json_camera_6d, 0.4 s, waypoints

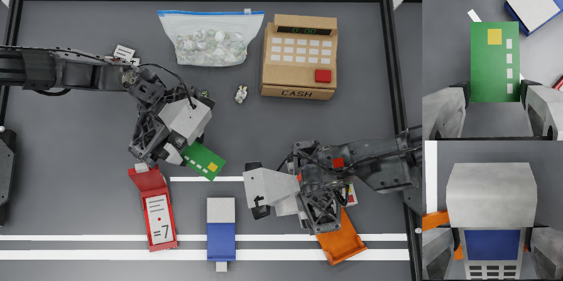R 171 102 769, 4 31 95, -16 -94 31, 55. L -38 18 764, 43 54 73, -57 79 -24, 45. Camera 826, -1 -28 -96
{"right": {"position": [0.171, 0.102, 0.769], "rotation": [-0.986, 0.168, -0.009, -0.162, -0.936, 0.311], "gripper": 0.055}, "left": {"position": [-0.038, 0.018, 0.764], "rotation": [0.699, 0.309, -0.645, -0.570, 0.785, -0.241], "gripper": 0.045}}

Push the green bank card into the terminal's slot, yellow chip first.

{"right": {"position": [0.155, 0.101, 0.768], "rotation": [-0.878, 0.460, -0.133, -0.479, -0.842, 0.248], "gripper": 0.014}, "left": {"position": [-0.037, 0.019, 0.761], "rotation": [0.698, 0.311, -0.646, -0.574, 0.781, -0.244], "gripper": 0.000}}
